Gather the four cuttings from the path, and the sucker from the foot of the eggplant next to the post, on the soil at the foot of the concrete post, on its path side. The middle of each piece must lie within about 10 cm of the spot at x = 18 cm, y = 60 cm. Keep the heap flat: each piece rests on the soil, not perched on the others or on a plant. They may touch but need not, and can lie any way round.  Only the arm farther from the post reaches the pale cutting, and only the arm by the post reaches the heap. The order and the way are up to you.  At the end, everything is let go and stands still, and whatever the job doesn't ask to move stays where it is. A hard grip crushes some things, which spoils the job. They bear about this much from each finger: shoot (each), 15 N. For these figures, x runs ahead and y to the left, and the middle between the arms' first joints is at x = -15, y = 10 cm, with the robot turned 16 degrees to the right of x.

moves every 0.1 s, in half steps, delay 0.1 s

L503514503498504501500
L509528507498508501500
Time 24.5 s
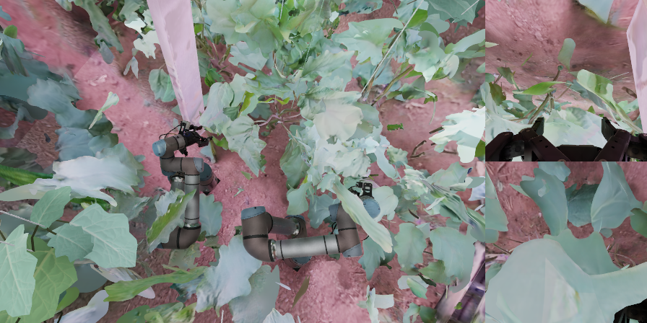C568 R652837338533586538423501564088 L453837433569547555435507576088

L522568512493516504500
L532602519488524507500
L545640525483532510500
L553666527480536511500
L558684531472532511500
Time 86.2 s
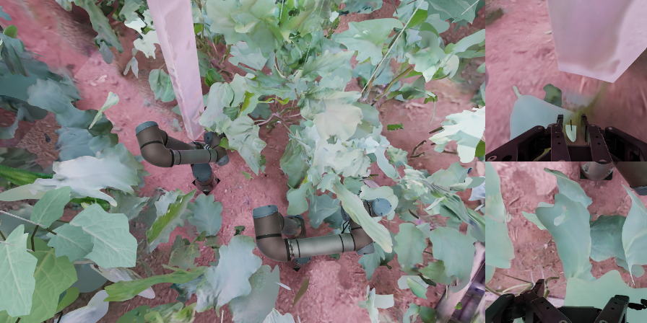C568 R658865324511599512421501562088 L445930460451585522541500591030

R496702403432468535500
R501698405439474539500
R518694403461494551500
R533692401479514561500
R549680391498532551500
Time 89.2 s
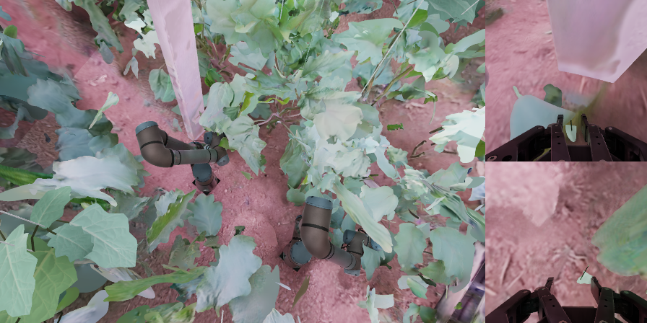C568 R670934283501600497484503599061 L445930460451585522541500591030

R471520554501570496500
R479514538501546498500
R487508523501528498500
R492504512501514498500
R496502505500508500500
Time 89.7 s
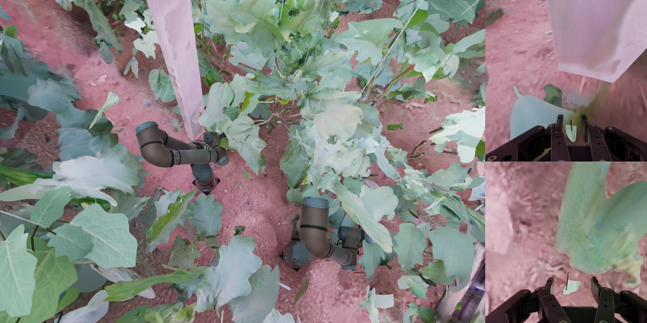C568 R666937291502600497518502598061 L445930460451585522541500591030

hold
hold
hold
hold
hold
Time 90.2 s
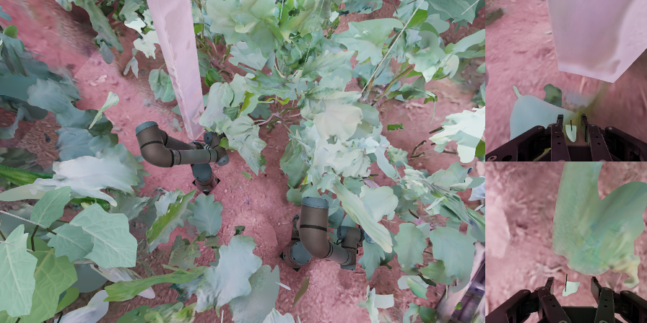C568 R666937291502600497521502598061 L445930460451585522541500591030

hold
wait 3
R500502500500498500482
R500504500500500500482
R500506500500500500482
R500506500
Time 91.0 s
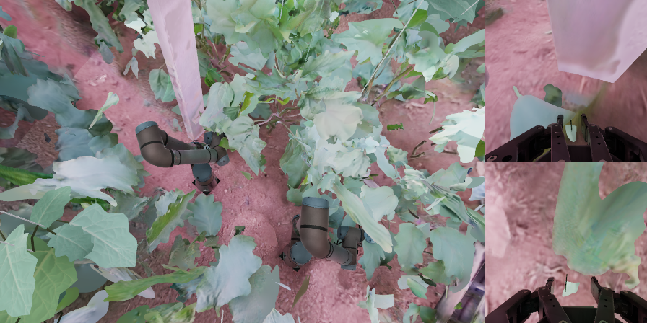C568 R666937291501600497520502598053 L445930460451585522541500591030

R500508500
R500508500
R498508499
R498508499
R498508499
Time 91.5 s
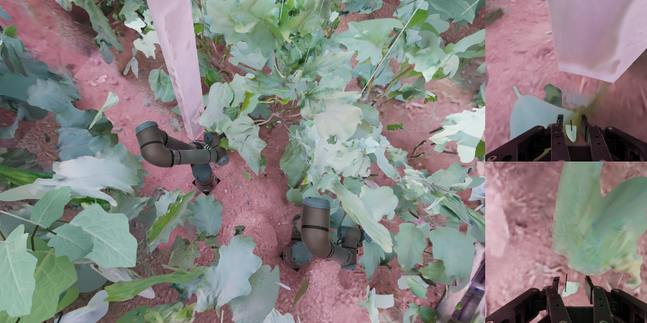C568 R666938291502600497520502598043 L445930460451585522541500591030

R498508499
R498508499
R500510500
R500510500
R500508500
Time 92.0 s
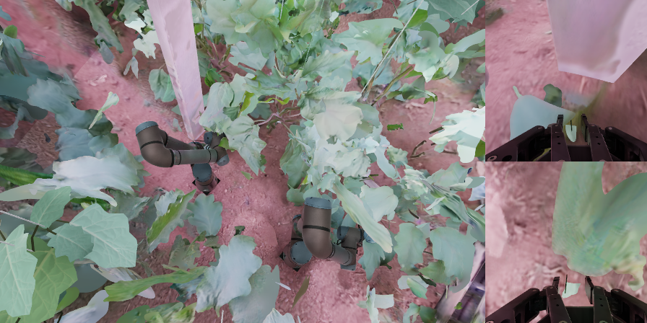C568 R666939291502600497520502598043 L445930460451585522541500591030

R498508499
R498508499
R498508499
R498510499
R498510499
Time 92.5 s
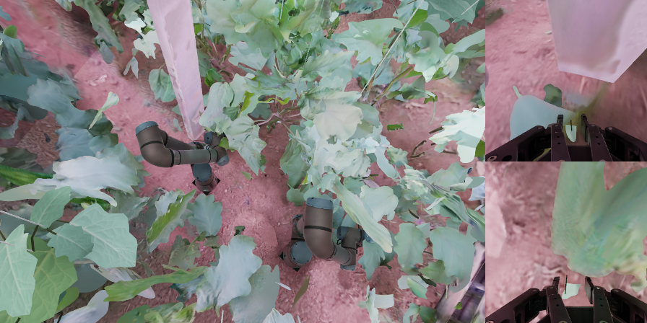C568 R666940291502600497520502598043 L445930460451585522541500591030

R498510499
R498510499
R498508501
R498508501
R498508501
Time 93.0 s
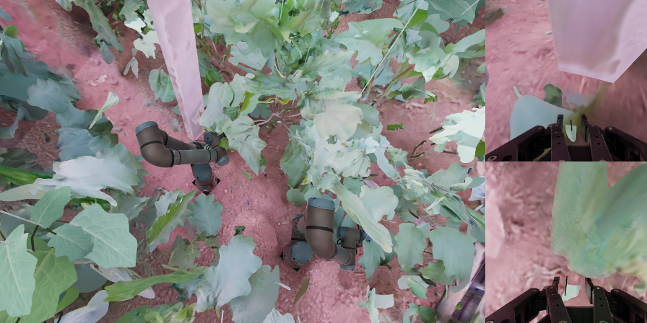C568 R667942291502600497520502598043 L445930460451585522541500591030

R498508501
R498508499
R498508499
R498508499
R498508499
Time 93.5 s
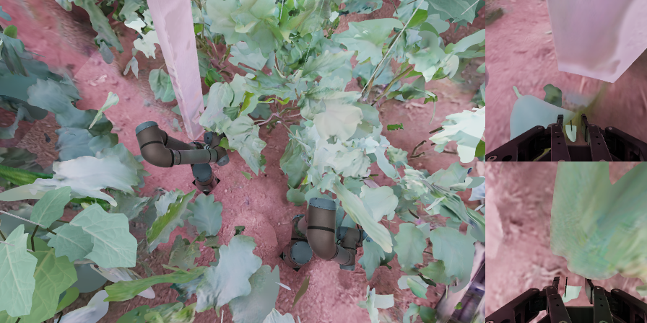C568 R666943291502600497520502598043 L445930460451585522541500591030

R498506499
R498506499
R498506501
R498506501
R498506499
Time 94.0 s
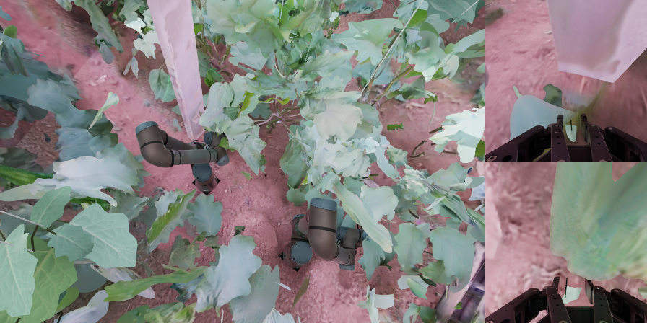C568 R666944291502600497520502598043 L445930460451585522541500591030

R498504499
R498504499
R500504500
R500504500
R500500500
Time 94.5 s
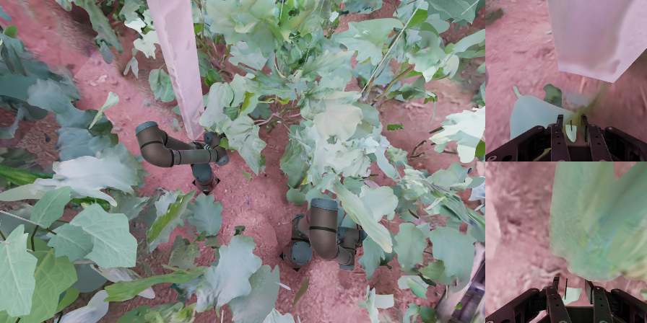C568 R666944291502600497520502598043 L445930460451585522541500591030

hold
R500498500
R500496500
R500494500
R500492500
R502492499
R502494499
R502496499
R502496501
